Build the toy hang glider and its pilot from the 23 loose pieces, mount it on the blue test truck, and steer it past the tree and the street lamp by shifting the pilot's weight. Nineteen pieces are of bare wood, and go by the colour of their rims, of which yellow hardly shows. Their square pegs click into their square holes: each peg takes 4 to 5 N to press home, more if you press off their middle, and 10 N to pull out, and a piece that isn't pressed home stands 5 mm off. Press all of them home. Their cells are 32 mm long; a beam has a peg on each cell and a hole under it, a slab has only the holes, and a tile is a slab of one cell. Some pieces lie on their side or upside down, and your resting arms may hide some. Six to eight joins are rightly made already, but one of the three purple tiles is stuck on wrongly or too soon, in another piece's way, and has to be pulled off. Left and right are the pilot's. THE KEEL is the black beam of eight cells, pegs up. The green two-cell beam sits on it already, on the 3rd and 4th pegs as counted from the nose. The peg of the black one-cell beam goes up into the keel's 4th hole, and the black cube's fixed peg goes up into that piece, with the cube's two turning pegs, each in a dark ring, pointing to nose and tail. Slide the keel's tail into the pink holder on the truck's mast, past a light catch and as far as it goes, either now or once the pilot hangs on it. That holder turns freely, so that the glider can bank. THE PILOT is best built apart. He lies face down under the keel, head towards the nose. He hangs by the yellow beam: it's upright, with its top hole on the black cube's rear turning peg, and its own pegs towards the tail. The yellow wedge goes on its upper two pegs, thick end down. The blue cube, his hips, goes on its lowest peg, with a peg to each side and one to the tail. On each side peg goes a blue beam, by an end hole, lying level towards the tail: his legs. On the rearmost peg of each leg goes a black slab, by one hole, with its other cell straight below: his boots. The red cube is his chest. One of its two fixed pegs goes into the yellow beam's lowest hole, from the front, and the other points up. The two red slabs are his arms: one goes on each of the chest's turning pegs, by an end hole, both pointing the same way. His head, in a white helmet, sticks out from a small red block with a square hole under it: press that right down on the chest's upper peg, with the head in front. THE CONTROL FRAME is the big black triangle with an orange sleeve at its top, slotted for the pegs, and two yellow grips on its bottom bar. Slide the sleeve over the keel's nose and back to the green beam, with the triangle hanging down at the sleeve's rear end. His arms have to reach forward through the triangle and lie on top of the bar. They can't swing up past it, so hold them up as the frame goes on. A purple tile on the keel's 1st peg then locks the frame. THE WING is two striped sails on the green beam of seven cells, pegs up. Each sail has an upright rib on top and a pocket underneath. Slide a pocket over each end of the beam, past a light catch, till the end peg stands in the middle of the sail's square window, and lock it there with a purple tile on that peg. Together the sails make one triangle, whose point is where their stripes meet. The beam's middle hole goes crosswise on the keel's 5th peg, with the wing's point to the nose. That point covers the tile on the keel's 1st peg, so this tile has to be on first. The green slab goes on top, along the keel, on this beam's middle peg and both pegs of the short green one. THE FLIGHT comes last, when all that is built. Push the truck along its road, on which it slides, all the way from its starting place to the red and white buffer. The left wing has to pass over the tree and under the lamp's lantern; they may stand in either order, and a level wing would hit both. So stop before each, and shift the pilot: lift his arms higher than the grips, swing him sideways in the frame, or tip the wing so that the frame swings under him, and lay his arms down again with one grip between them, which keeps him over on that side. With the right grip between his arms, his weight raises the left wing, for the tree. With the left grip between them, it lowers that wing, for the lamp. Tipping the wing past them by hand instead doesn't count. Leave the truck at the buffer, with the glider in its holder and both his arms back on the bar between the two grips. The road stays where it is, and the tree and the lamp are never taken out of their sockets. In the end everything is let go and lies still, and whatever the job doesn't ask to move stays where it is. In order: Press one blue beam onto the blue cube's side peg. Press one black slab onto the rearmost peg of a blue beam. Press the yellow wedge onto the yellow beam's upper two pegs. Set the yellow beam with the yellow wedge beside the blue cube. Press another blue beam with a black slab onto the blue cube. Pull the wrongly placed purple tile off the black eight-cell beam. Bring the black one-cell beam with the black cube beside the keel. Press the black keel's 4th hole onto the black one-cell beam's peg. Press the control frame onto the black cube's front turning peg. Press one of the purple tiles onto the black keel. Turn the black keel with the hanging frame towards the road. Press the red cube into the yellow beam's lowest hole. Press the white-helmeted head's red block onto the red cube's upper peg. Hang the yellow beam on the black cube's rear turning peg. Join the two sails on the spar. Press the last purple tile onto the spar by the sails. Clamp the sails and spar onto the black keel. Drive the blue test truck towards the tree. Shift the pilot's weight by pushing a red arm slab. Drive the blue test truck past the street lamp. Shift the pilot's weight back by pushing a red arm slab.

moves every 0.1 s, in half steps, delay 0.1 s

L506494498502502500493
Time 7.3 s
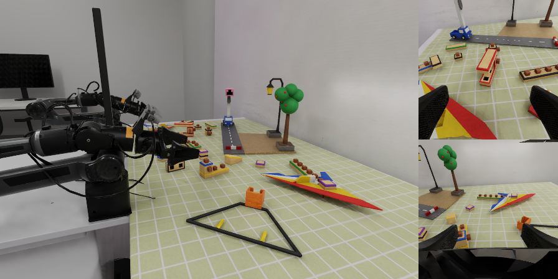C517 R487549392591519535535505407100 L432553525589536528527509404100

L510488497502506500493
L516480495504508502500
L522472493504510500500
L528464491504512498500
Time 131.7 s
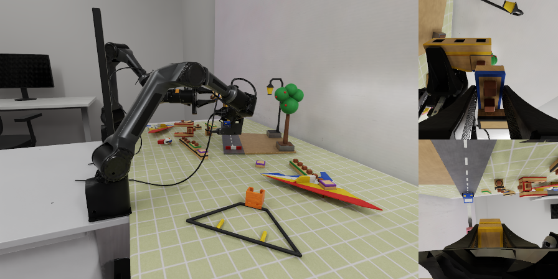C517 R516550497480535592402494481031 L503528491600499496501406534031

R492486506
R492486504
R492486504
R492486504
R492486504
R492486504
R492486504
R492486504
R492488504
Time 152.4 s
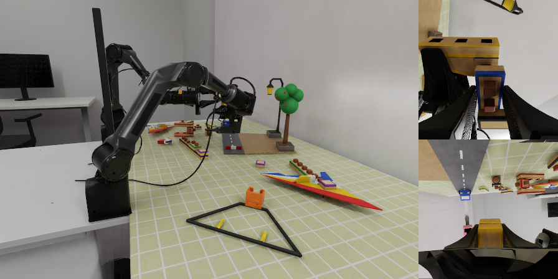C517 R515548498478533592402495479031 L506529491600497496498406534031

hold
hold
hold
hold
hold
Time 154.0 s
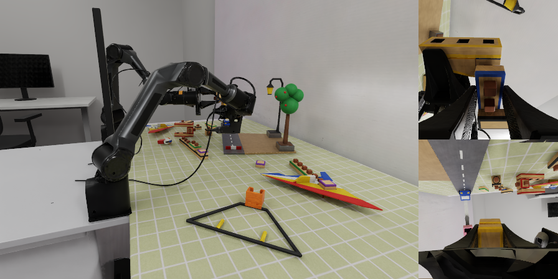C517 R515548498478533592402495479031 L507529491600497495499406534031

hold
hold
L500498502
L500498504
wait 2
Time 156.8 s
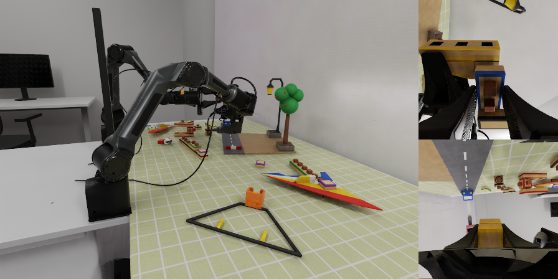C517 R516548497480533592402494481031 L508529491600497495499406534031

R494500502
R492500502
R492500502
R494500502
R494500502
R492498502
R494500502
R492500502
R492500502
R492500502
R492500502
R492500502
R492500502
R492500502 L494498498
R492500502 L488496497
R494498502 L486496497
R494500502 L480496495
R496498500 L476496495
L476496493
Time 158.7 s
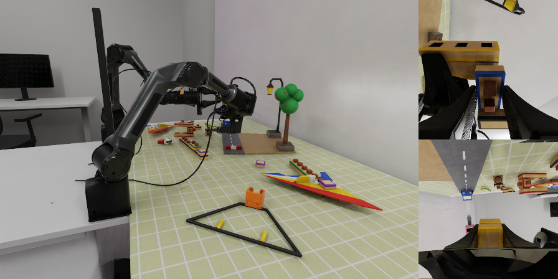C517 R516548497479533592402494480031 L508529492600498495499406534031

L478496491
R504500498 L481496489
R506502498 L485494489
R508502498 L487492485
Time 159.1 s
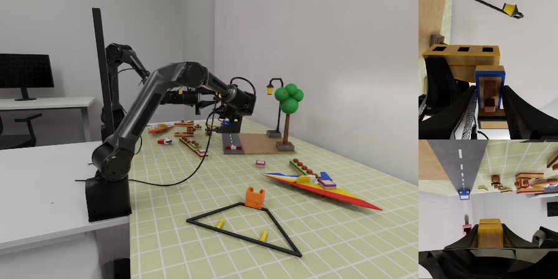C517 R514548497478532592403494478031 L506529493600499497500406534031

R510500499 L487492485
R510500499 L487492485
R510500499 L487492485
R510500499 L487490485
R510500499 L489492485
R510502499 L491492488
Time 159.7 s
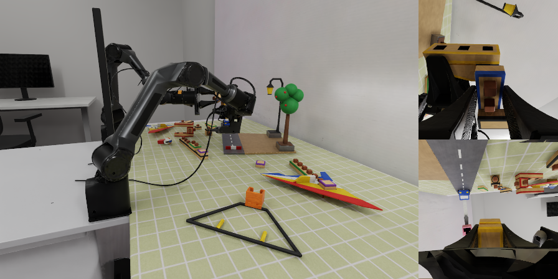C517 R514548497477532592403494478031 L505529493600498497500406534031

R508500498 L493494490
R506500498 L492496492
R506502500 L492496492
R506502500 L492496492
R506500500 L494496492
R506500500 L494494492
R506500500 L492494492
R506502500 L492496492
R506500498 L494496492
R506500500 L494496492
R506500500 L494496492
R506500500 L494496492
R506500500 L494496492
R506500500 L494496494
R504500500 L494496496
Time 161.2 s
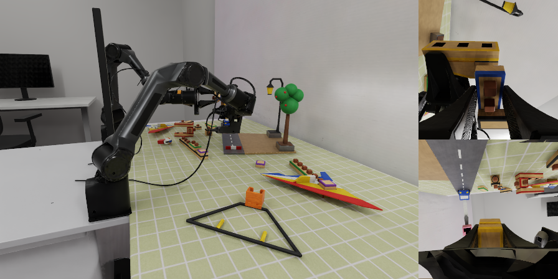C517 R514548497478532592403494478031 L505529492600498496499406534031

L496498498
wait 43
L506500498
L512500497
L514502495
L516504493
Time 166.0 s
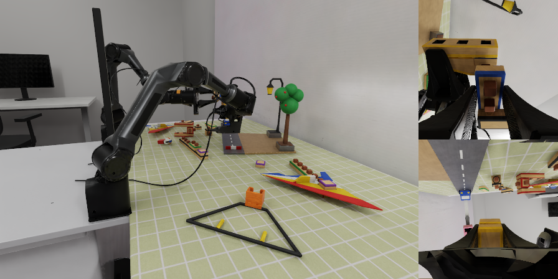C517 R515548498478533592402494479031 L505528492600497496499406534031

L514504495
L510504497
L508502496
L508502496
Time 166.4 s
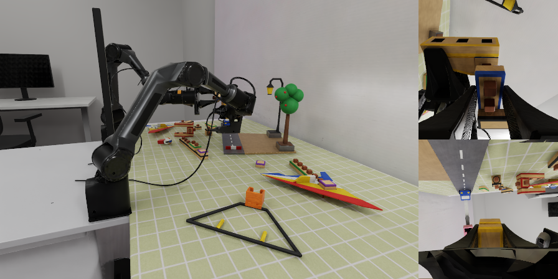C517 R515548498478533592402494479031 L505528491600497495499406534031

L508502498
L508502498
L508502498
L508502498
L508502498
L508502498
L508502498
L504502500
hold
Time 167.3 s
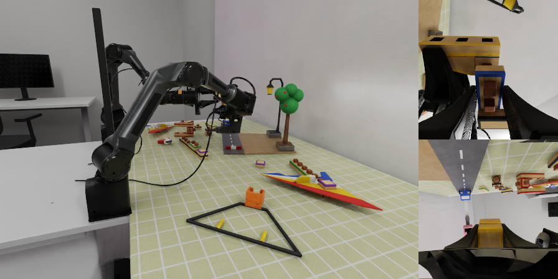C517 R515548498478533592402494479031 L506528491600497495499406534031

hold
hold
L502502500
L504502500
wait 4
L502502504
L502502506
L502502504
L500502504
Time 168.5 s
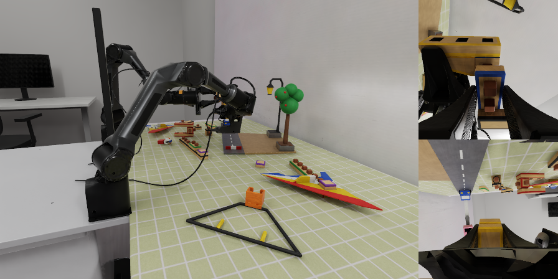C517 R515548498478533592402494479031 L507529491600497496499406534031

hold
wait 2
L500502498
hold
hold
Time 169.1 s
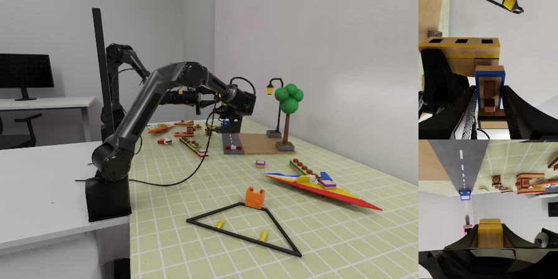C517 R515548498478533592402494479031 L507529491600497496499406534031

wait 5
L500502500
hold
hold
hold
hold
L502500502
hold
L506500504
L508500506
L510498505
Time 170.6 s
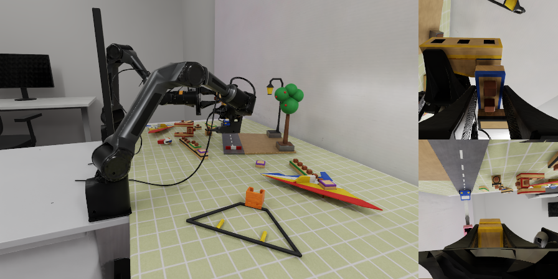C517 R515548498478533592402494479031 L507529491600498495499406534031

L510496505
L508496504
L508496504
L506496504
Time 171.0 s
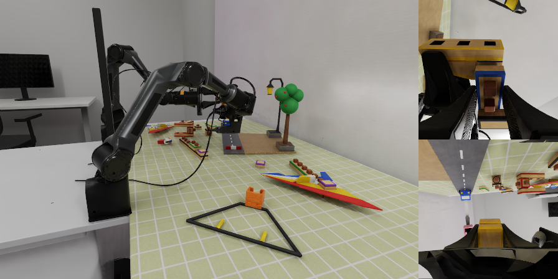C517 R515548498478533592402494479031 L508529491600498495500406534031

L504496504
L502496504
L502496504
L502496504
L502498504
L502496504
L502496504
L502496504
L502496504
L502498504
L502498502
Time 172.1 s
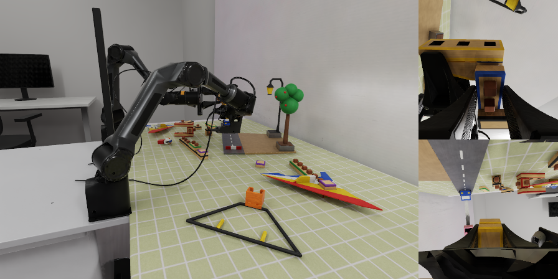C517 R515548498479533592402494479031 L509530491600498495500406534031

L500498502
L500496502
L500498502
hold
L500498502
L500496502
L500496502
L500498502
L500498502
L500496502
L500498502
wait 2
R472496505500490500490 L505498510500496500490
R445492509502480498490 L509498518
R423486508504470498490 L513498525498494500490
R399484511506462498490 L517502529498492502490
R395482509506460496490 L517502529498492502490
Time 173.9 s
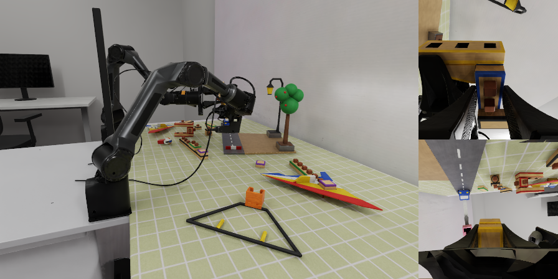C517 R514548498478532592403493479031 L509529492600498495500406534031

R385482510506456496490 L516504533498490502490
R385482510506456494490 L514504533498490502490
R387482510506456494490 L512504533498490500490
R387482510508456494490 L512504533498490500490
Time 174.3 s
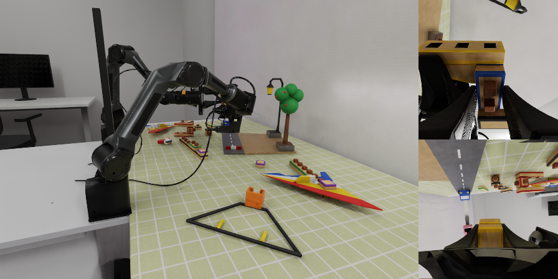C517 R514547498478533592402493479031 L510529491600498494500406534031

R387482510508456494490 L512504533498490502490
R417486508506468496490 L509502524498494500490
R446492505504478496490 L507498516
R464496504502484496490 L505496510498496498490
R480498501500490496490 L504496508500498498490
R492500500500496498490 L502496506
R500504498500500498490 L500496504
R508504496500502498490 L500496502
R514506497498504500490 L500496500500500498490
R518508495498506500490 L500494500
R516508497498506500490 L500496500
R522508497498508500490 L498496500
R528508495498510500490 L498494498
R532510494498512500490 L498494496
R536510492498514500490 L496494496
R536510494498514500490 L496494496
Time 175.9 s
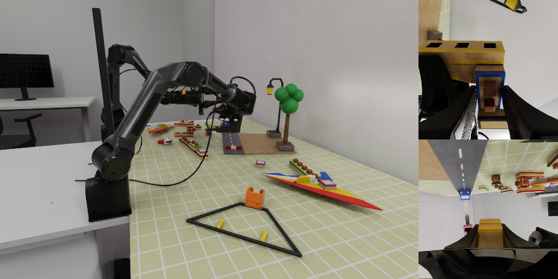C517 R515547497478533592402494479031 L510529491600498494500406534031

R534512494496514502490 L498494496
R534510494496514502490 L498494496
R534510494498514502490 L496494496
R534510494498512502490 L496494496
R534510494498512502490 L496494496
R534510494498514502490 L496494496
R534512494496514502490 L496494496
R532512494496512502490 L498496498
R534510494498512502490 L498496500
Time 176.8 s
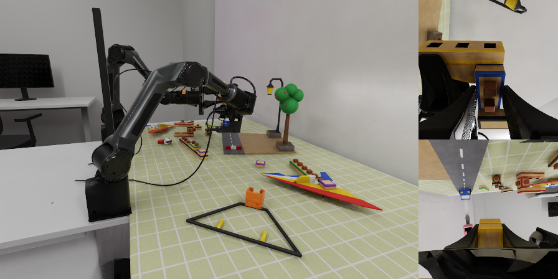C517 R515547498478533592402494479031 L510529491600498495500406534031

R532510494498512502490 L498494500
R532512494498514502490 L496496498
R532512494496514502490 L496496498
R532512494496512502490 L496496498
R532512494498512502490 L498496498
R532510494498512502490 L496496498
R532512494496512502490 L496496498
R532512494496514502490 L498496500
R534512494498514502490 L498496500
R534512494498512502490 L496494498
R532512494498512502490 L496496498
R532512494496514502490 L496496498
R532512494496512502490 L498496498
R532512494498512502490 L496496498
R532510494498512502490 L496496498
R526508495498510502490 L498494500
R522506495498508502490 L498494502
R516504497498506500490 L498494502
R516504497 L498494500
R510500499500504500490 L498494502
R504498498500502500490 L500494502
R504498498 L500492504
R504498500 L500492504498498500517
R504498498 L500494504498498500517
R504498498 L500494504498500500514
R504500498 L498496502
R504500500 L496498500
